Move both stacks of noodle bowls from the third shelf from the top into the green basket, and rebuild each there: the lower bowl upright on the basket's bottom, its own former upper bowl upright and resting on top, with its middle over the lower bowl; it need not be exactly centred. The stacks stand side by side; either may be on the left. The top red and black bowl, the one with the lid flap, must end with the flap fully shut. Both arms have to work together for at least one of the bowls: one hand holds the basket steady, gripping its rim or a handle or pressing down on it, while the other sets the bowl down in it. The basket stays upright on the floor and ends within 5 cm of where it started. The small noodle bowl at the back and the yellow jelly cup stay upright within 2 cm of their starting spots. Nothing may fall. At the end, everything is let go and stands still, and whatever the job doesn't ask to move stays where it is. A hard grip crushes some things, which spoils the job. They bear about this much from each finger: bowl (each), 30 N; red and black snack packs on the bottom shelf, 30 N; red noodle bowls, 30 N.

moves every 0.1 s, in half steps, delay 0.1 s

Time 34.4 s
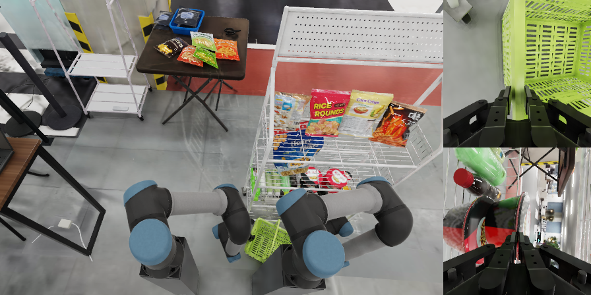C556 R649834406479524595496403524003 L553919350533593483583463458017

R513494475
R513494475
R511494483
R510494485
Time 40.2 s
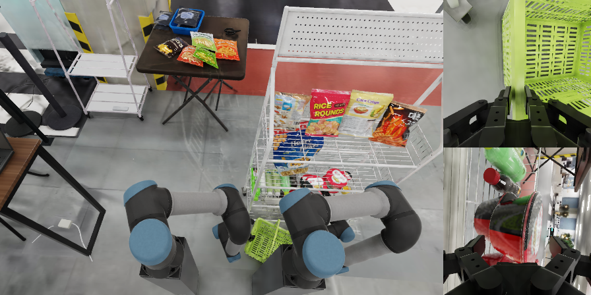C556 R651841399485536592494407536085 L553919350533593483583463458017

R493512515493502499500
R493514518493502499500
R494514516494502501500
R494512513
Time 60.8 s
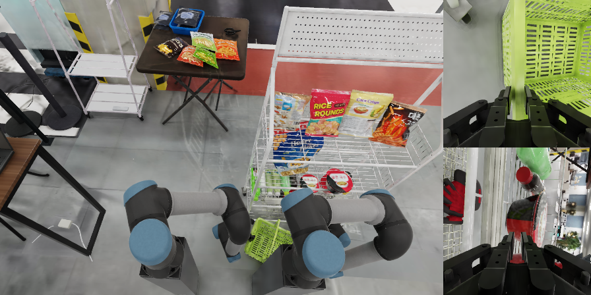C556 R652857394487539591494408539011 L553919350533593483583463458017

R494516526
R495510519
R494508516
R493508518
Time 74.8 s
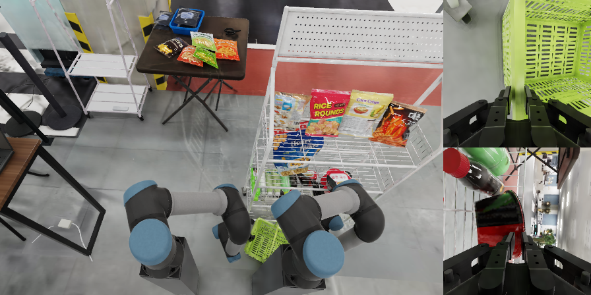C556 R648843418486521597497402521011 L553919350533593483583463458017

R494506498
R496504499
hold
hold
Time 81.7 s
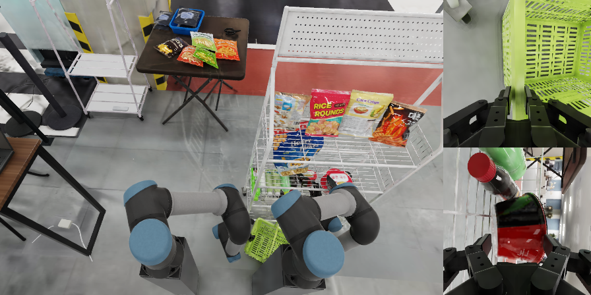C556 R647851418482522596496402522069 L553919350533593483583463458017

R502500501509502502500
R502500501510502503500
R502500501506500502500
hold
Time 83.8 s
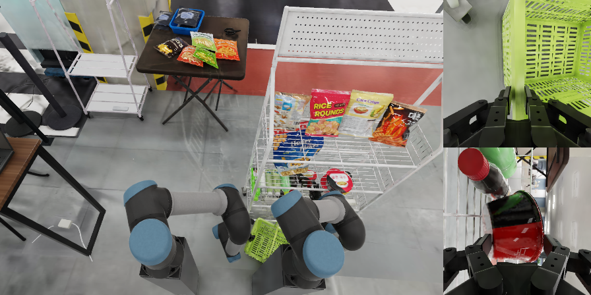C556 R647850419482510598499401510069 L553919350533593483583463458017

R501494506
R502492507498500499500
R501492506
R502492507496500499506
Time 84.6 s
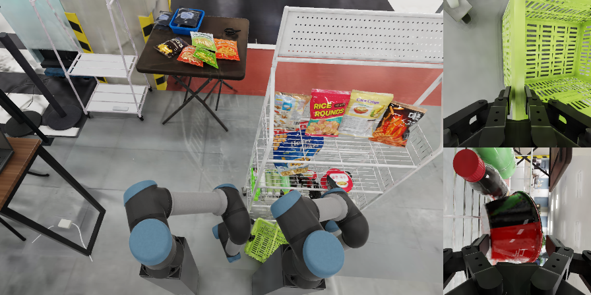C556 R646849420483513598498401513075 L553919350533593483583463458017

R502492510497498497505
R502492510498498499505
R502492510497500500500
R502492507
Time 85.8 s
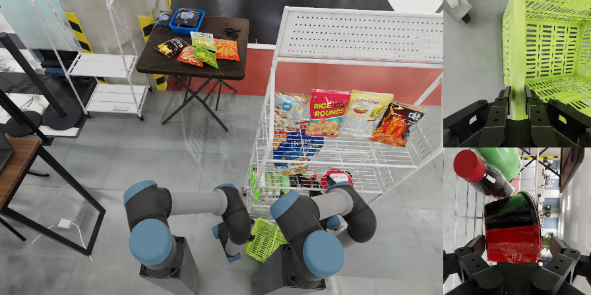C556 R646850421483522596497402522085 L553919350533593483583463458017

R503500505493500499500
R503500505493498499500
R503500505493500496500
R503500505493500496500
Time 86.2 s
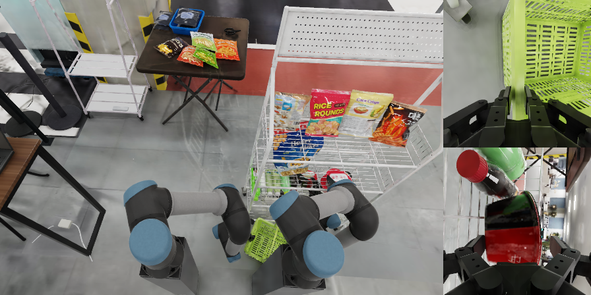C556 R646851422483526595496404526085 L553919350533593483583463458017

R503500505493500496500
R503500505494498498500
R502500504494498498500
R502500504494500498500
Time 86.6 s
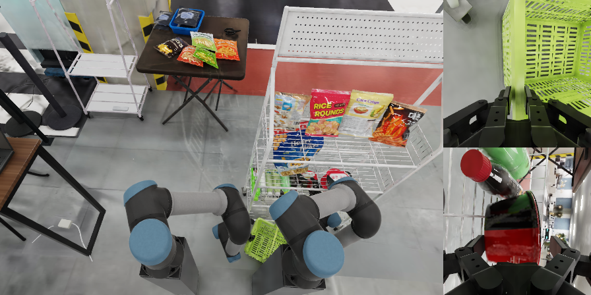C556 R646852422483531594495405530085 L553919350533593483583463458017

R502500504491500498500
R503500505493500496500
R503500505493498496500
R503500505494500498500
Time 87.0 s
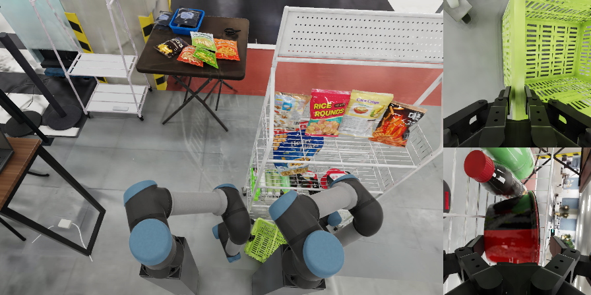C556 R646853422484536592494407535085 L553919350533593483583463458017

R502500504494500498500
R502502504494500498500
R502502504
R503500505496498499500
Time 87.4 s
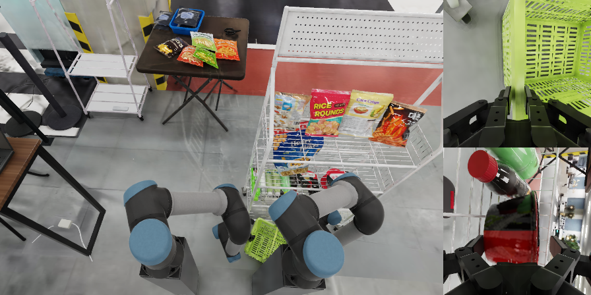C556 R646854422484539591493408538085 L553919350533593483583463458017

R503498505
R502500504496500499500
R502502504496500499500
R500502503494500498500
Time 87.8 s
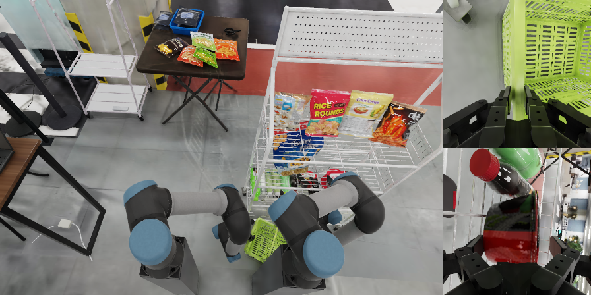C556 R646855422484541590493409540085 L553919350533593483583463458017

R502502504
R502500504494500498500
R503502505
R500502503494500498500
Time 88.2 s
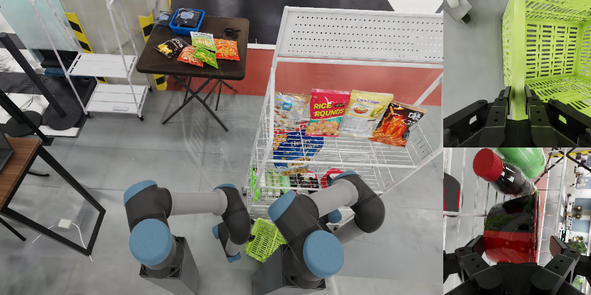C556 R646856422484544588493410544085 L553919350533593483583463458017

hold
hold
R502496504
R502496504
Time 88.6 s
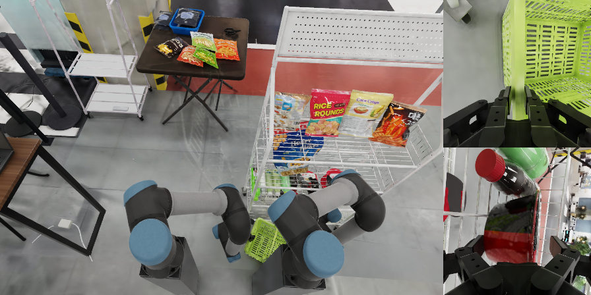C556 R646856422485546588492411545085 L553919350533593483583463458017

R503496503
hold
hold
hold
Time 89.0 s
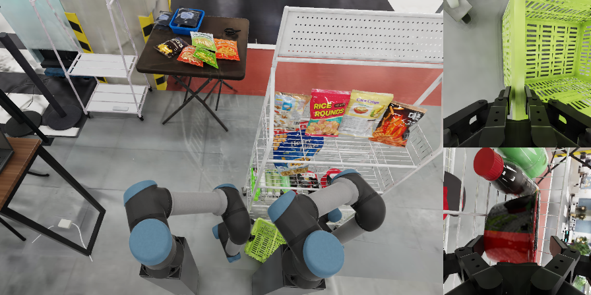C556 R646856422485546588492411545085 L553919350533593483583463458017

hold
R501500498
R501502496
R499502494500500500495
R501504493500500500495
R501504493499500502491
R501506493
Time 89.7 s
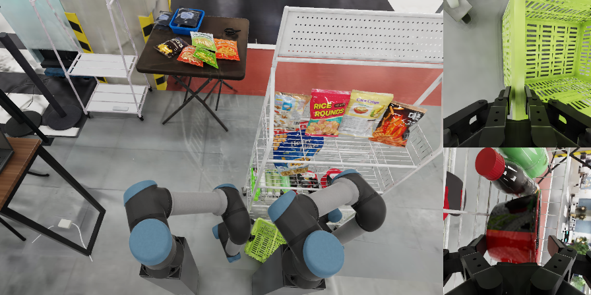C556 R647856422485546587491411545080 L553919350533593483583463458017

R499504492502500501492
R501504493
R499504494500500500491
R498506496499500502494
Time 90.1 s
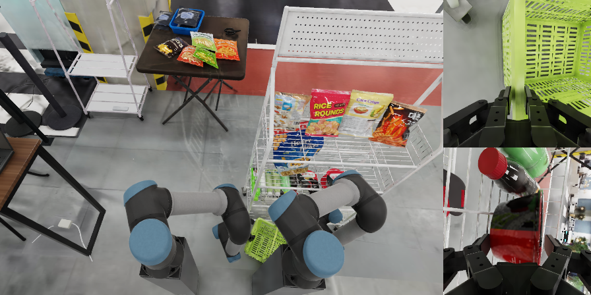C556 R647856421484545588492411545071 L553919350533593483583463458017

R498504496499500502495
R497502497
R497504497
hold
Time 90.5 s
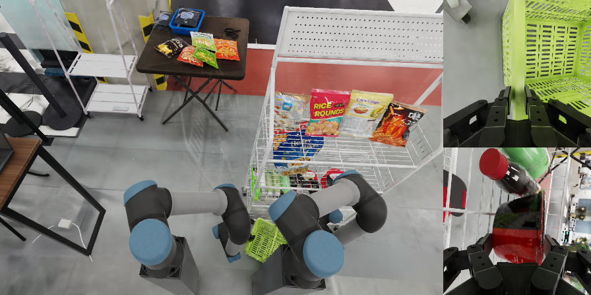C556 R647856421484546587492411545066 L553919350533593483583463458017

hold
hold
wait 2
R498502499500500500481
R498500499500500500481
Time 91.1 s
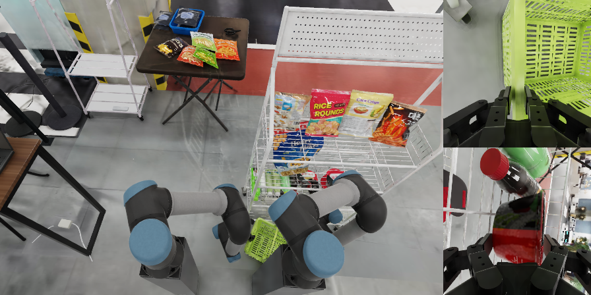C556 R647857421484546587492411545066 L553919350533593483583463458017

R498500499500500500482
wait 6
R500496500504500501490
R501490498507500501490
R500486497512500502490
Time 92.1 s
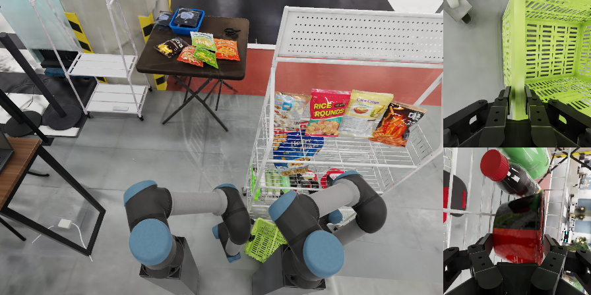C556 R647856420484545588492411544065 L553919350533593483583463458017

R501484496512500502490
R500484497512500502490
R503482497512500502490
R503488500507500501490
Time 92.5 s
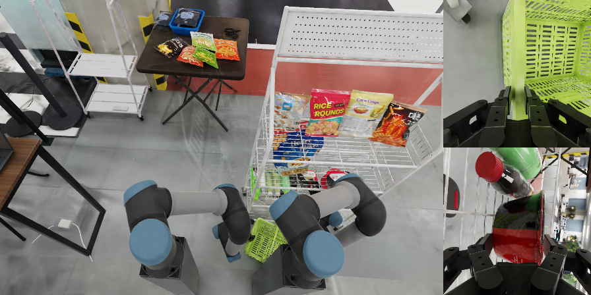C556 R646854419484538591493407537065 L553919350533593483583463458017

R503492500
hold
R502496501
R503496503
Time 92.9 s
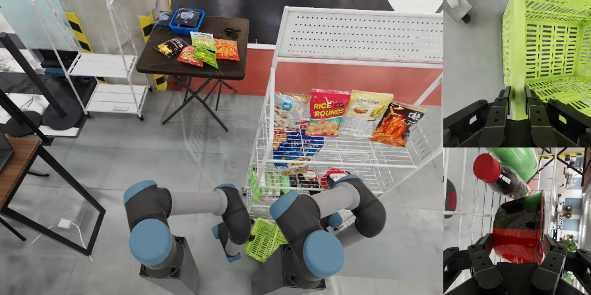C556 R647853419484537592494407536065 L553919350533593483583463458017

R503496503
R503496503
R502496501
R502496501
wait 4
R499492489
R499484476497500500490
R498472455496500499490
R501464442493500499490
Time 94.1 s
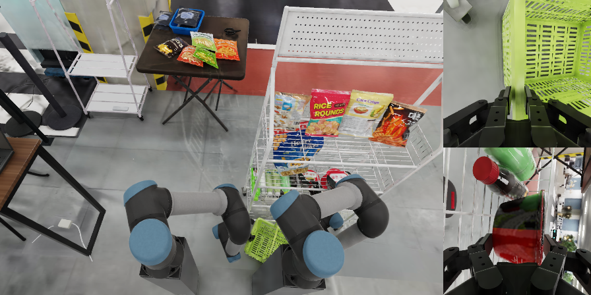C556 R646850416483538591494407537065 L553919350533593483583463458017

R500454425491500498490
R497448415488500498490
R494444410490500497490
R494442410490500497490
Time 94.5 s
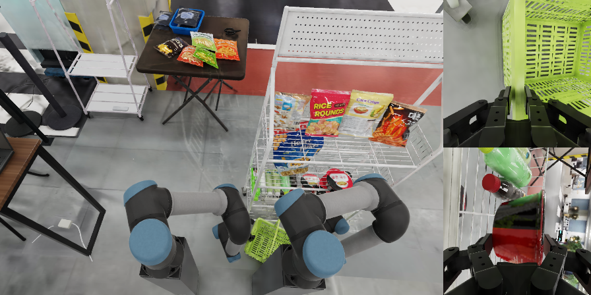C556 R646842403484542589493409542065 L553919350533593483583463458017

R491442410491500498490
R490442409490498500490
R487442409493498499490
R486440410493496499490
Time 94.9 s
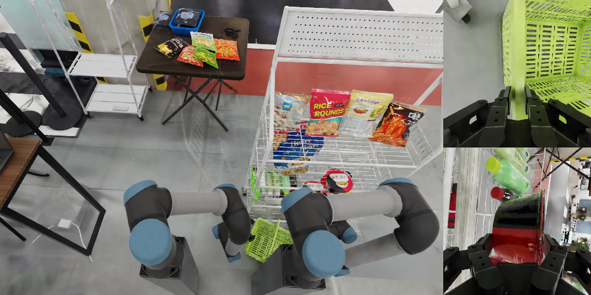C556 R644832387484548586491412547065 L553919350533593483583463458017

R484440412
R481440412496496499490
R479438413498496499490
R475438414498494499490
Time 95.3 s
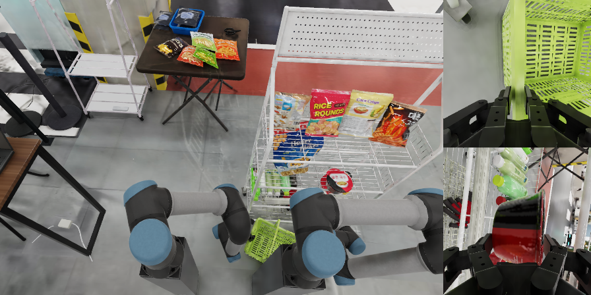C556 R641820371482550585490413549065 L553919350533593483583463458017

R473438416500494500490
R470438416500492500490
R469436418503492503490
R465434420504492501490
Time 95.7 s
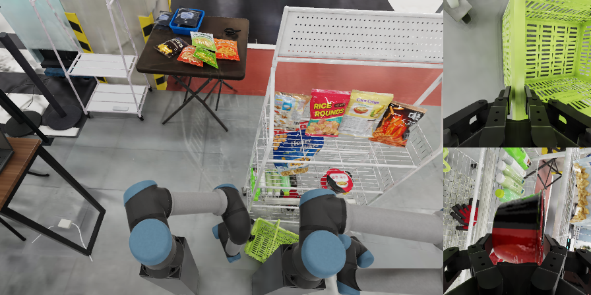C556 R637809355479550584488413548065 L553919350533593483583463458017

R461434421506492502490
R460434423507492501490
R458434424510490503490
R454432426512490505490
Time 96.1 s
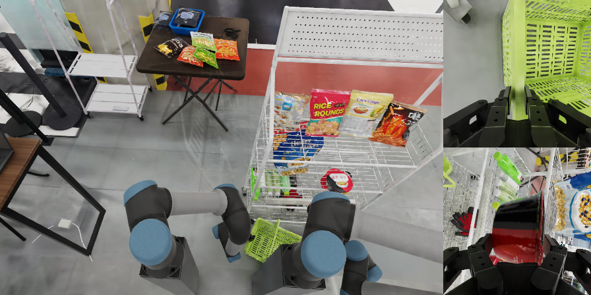C556 R629796339474546585486411543065 L553919350533593483583463458017

R451434431513488506490
R450436435513488506490
R458446447512490505490
R463452457512492505490
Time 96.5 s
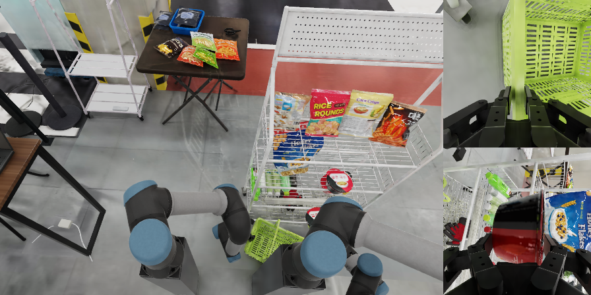C556 R622785328467539586486408536065 L553919350533593483583463458017

R477472478507494504490
R486488491
R496498502
hold
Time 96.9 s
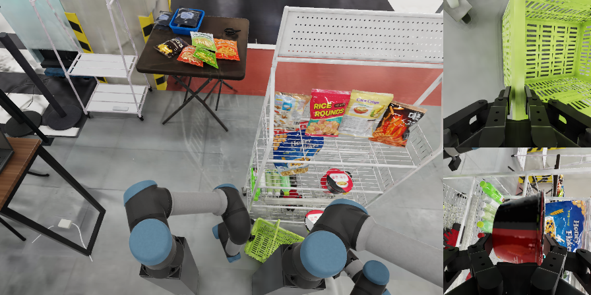C556 R619781324464535586487406532065 L553919350533593483583463458017

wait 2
R500508500
R504530495498496499490
R513564490496490499490
R521598487491484498490
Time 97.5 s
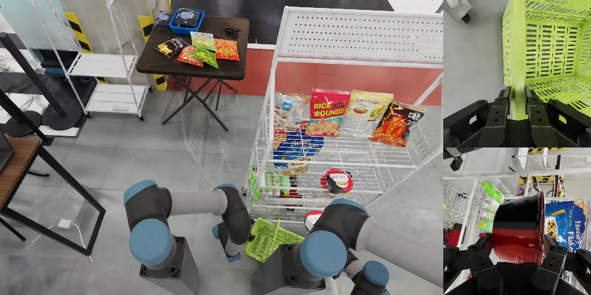C556 R620786323462536585485407533065 L553919350533593483583463458017

R527632489490478497490
R529660496487474494490
R530686504487470494490
R527706517485468493490
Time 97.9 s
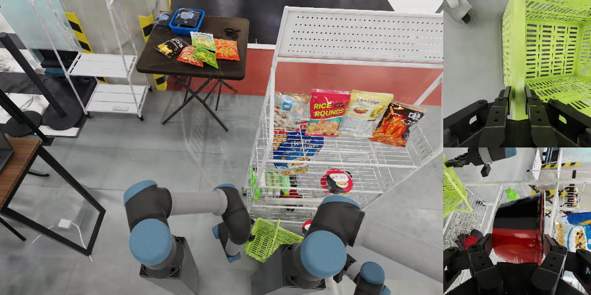C556 R625809322453543577478410537065 L553919350533593483583463458017

R517724530485466490490
R503734544483466489490
R487738554485466487490
R469736563487466487490
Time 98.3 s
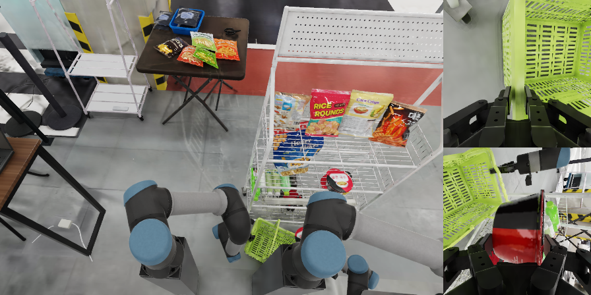C556 R628855328440555559462416540065 L553919350533593483583463458017

R451730566489466485490
R434718565489466485490
R419700558490468487490
R411680549493472486490
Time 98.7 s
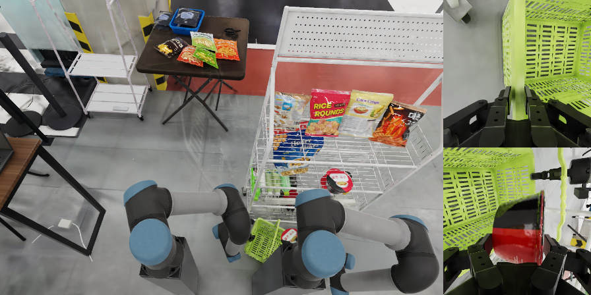C556 R620890339436563543448423536065 L553919350533593483583463458017

R407656538495476488490
R412630529495478488490
R421602521496482492490
R437574513498486493490
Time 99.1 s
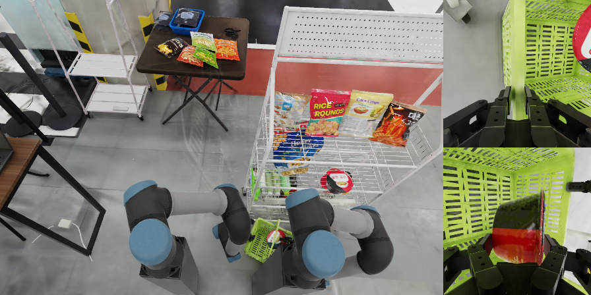C556 R605918345435570531437428530065 L553919350533593483583463458017

R458544507498492496490
R479520501
R491504498
R496502499
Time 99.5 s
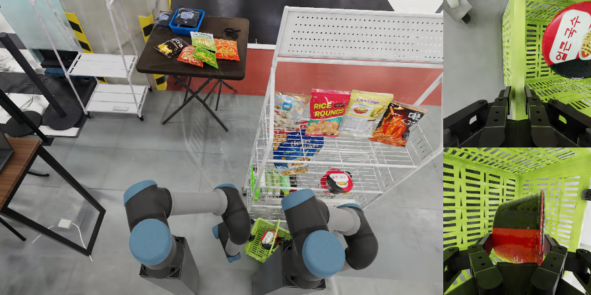C556 R599925347436572527434430528065 L553919350533593483583463458017

R494500501
hold
R496500499
hold
hold
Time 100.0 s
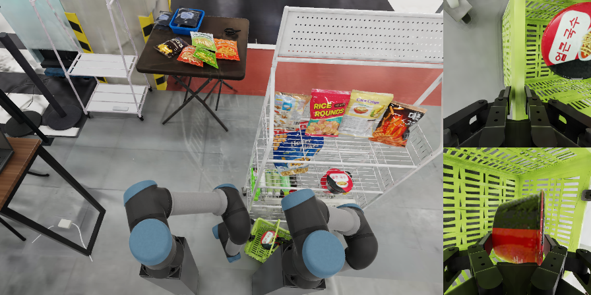C556 R598925347436572527434430528065 L553919350533593483583463458017

R494508501
R492518504500496500490
R488524505
R486524507500494500490
R485524506500494500490
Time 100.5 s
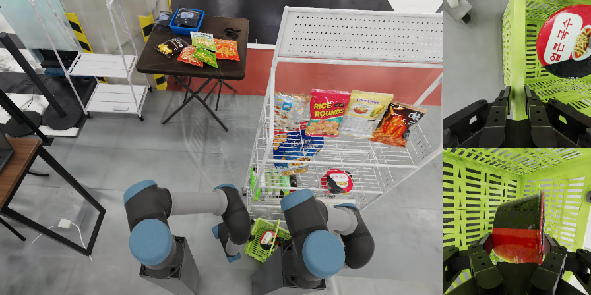C556 R597928347435572526433431526065 L553919350533593483583463458017

R484526507500494500490
R484526507500494500490
R485524506
R485524506500496500490
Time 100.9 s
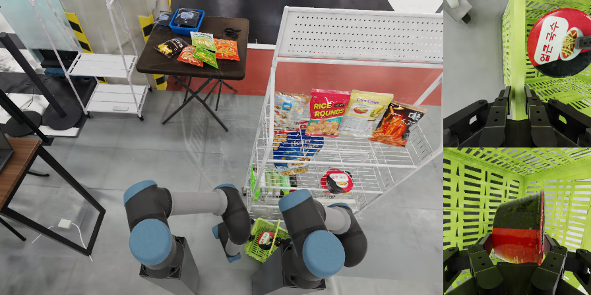C556 R595933348435572523432431524065 L553919350533593483583463458017

R486526504500496500490
R488526505
R488526505500496500490
R489528504
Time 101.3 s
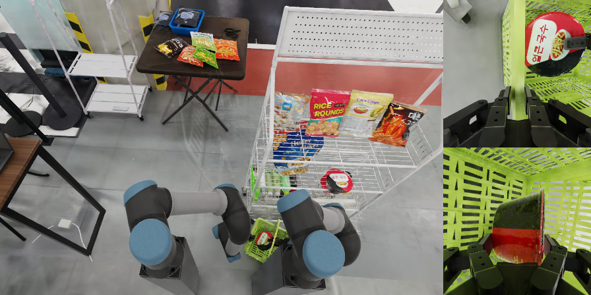C556 R592938349434572522431431522065 L553919350533593483583463458017

R489528504500496500490
R493526502
R496524502
R499514502
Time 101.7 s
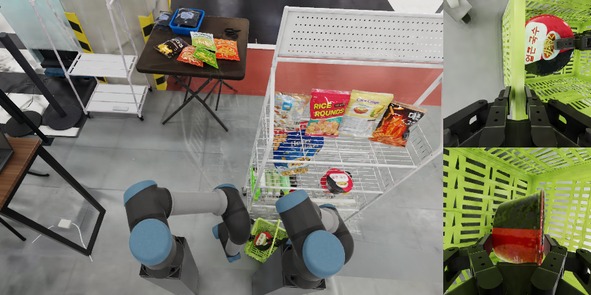C556 R591942350434572520431431521065 L553919350533593483583463458017

R499506502
R497500500502500501514
hold
hold
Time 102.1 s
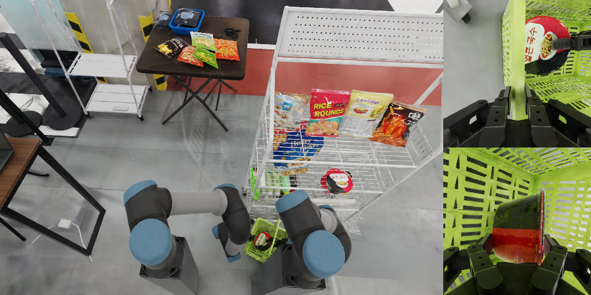C556 R591944350434572520431431521068 L553919350533593483583463458017

R502500501500500500496
R502500501500500500489
R502500501500500500490
hold
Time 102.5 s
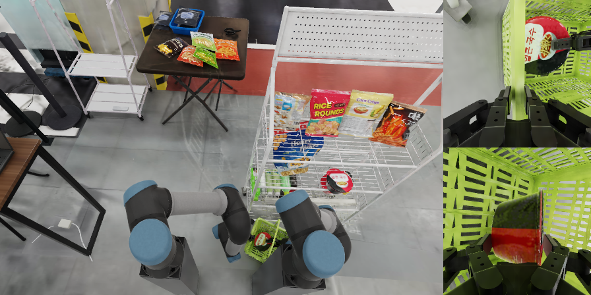C556 R591944350434572520431430521068 L553919350533593483583463458017

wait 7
R497500500
R497502500500500500507
R496502502500500500507
R497504500498500499508
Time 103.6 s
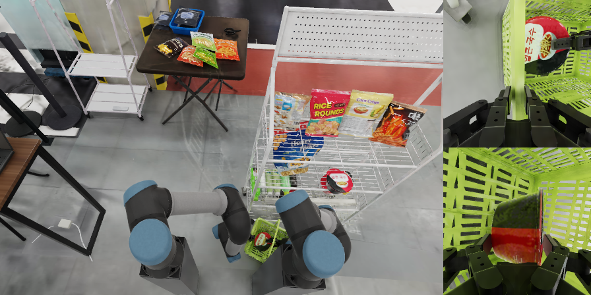C556 R591944350434572521431431521075 L553919350533593483583463458017

R496506499498500496500
R496510499497500495500
R494510498498500493500
R494512498497500495505
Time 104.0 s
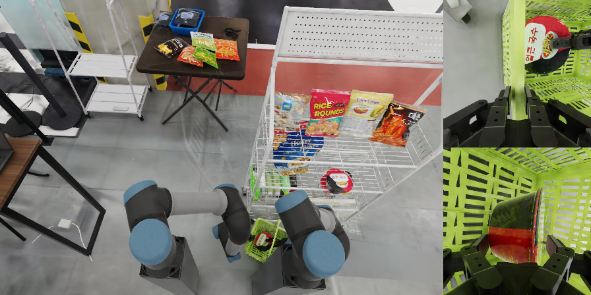C556 R591945350436574520429433521076 L553919350533593483583463458017

R495512496498500496505
R494514498498500496507
R493512496498500496500
R495512496498500493500
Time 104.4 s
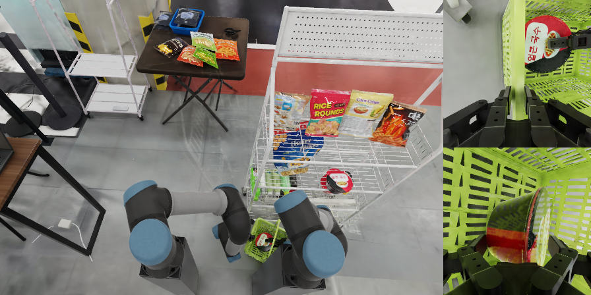C556 R591947350438576519427435522082 L553919350533593483583463458017

R497514495497500495500
R498514496498500493500
R497514497
R501508496
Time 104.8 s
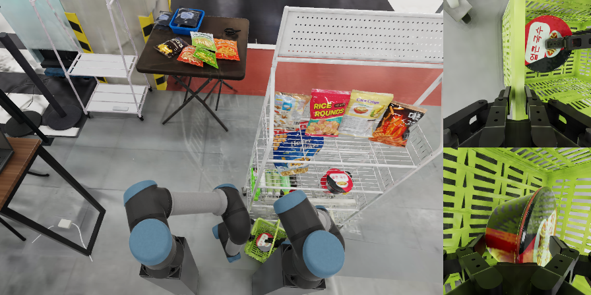C556 R591949350441579519425439523083 L553919350533593483583463458017

R504506495
R505502494
R507502495
R505500494
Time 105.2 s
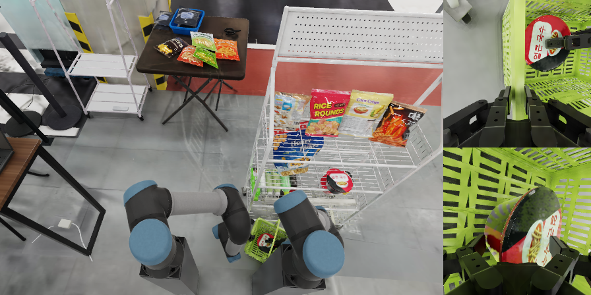C556 R592950350441579519425439523083 L553919350533593483583463458017

R507500495
R507500495
R508500496
R508500496
